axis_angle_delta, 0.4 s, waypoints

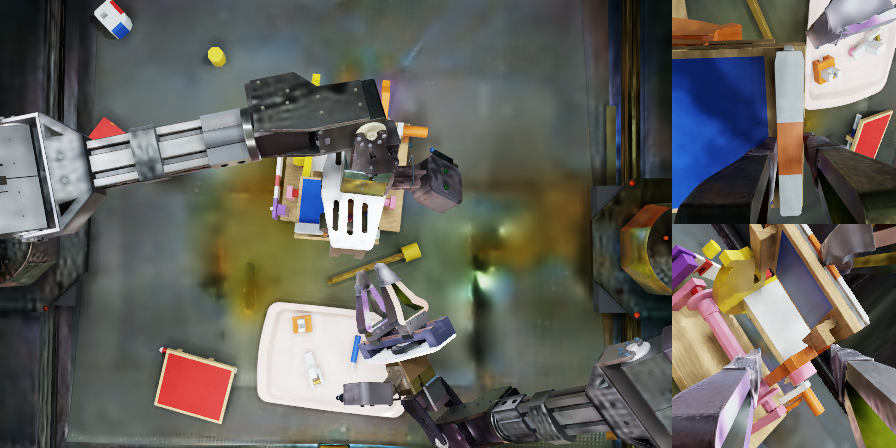R -39 -44 123, 88 48 3, 27 -54 79, 36. L 18 0 169, -44 7 -89, -89 3 45, 13. Camera -6 -4 846, 4 1 -100, 1 -100 -1

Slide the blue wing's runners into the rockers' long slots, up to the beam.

right position: 0.0 0.0 0.0; rotation: -0.24 0.50 0.83 0.1; gripper: 3.6
left position: -1.5 -0.2 0.5; rotation: 0.01 0.46 -0.89 2.2; gripper: 0.0
